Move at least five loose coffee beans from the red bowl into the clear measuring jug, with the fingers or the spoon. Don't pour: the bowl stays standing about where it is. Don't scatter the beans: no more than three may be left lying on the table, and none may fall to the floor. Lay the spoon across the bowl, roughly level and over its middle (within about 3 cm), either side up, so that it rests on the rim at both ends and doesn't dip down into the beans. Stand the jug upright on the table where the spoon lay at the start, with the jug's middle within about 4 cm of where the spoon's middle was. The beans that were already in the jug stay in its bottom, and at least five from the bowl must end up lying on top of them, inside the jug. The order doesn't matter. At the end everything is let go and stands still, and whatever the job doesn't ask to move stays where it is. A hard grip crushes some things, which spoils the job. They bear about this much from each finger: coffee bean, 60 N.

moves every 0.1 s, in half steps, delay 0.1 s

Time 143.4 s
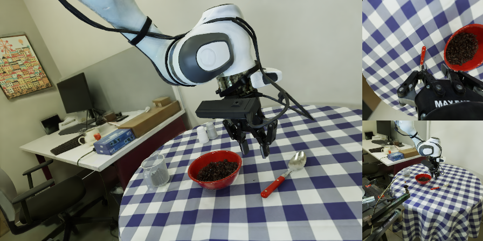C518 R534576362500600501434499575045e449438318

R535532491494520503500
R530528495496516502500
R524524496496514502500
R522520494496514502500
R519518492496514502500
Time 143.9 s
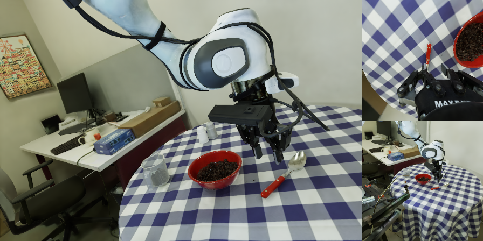C518 R539580360500600501440499580045e453443319

R519518492496512502500
R519518492496512502500
R514516495494510503500
R510514497494508503500
R504510500494506503500
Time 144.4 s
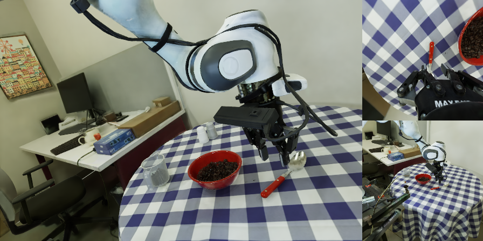C518 R541581359500600501443499582045e454445319

R502508500496506502500
R502508498496506502500
R502508498496506502500
R502506498496504502500
R502506500
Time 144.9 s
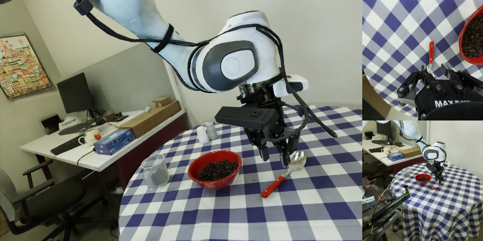C518 R542582359499600500445499584045e455446319

hold
hold
hold
hold
hold
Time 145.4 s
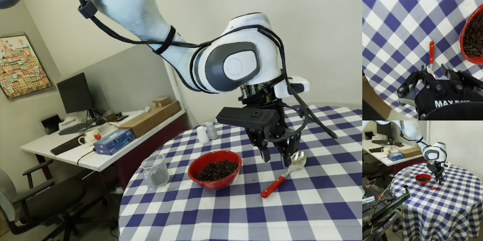C518 R542583360499600500446500584045e455447320

hold
R500498496
R500498496
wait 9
R498520500
R498538500
R498548500
R500554502500498500500
R505552508
